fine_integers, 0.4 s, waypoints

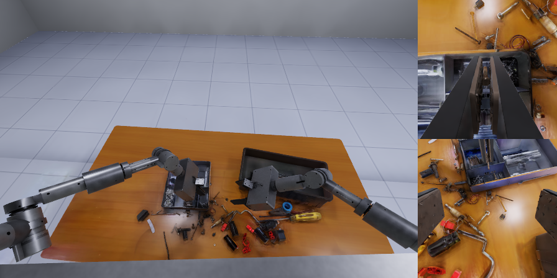R 450 -118 166, 24 66 -71, 94 -34 0, 77. L 496 26 83, -5 -46 -88, -99 10 0, 5. Base. Camera 88 -4 896, 66 -1 -75, -2 -100 -1
45023,-11796,16634,-20895,-14715,-8618,7713,49557,2605,8339,18355,-20378,4524,490,0,0,0

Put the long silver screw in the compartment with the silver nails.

45031,-11776,16646,-20898,-14714,-8612,7800,49557,2567,7736,18713,-20420,4410,0,-1,3,1
